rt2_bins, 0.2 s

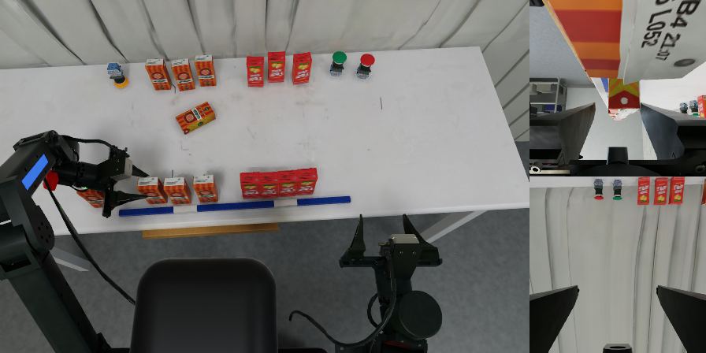R 253 -269 261, 100 -1 -8, 1 100 0, 79. L 397 238 101, 4 -80 -60, 100 5 0, 52. Camera 61 -48 927, 39 -1 -92, -2 -100 0

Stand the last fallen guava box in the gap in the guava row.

0 128 128 128 128 128 128 13 129 131 148 128 129 129 97
